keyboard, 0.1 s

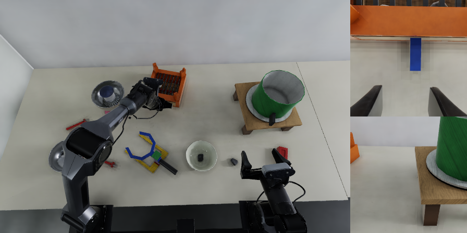R 280 670 187, -8 28 96, 100 1 8, 100. L -92 771 438, 8 94 33, 97 0 -24, 37. Camera 857, -1 90 44, 100 1 0

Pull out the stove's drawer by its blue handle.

L> d1 f2 w2 x1
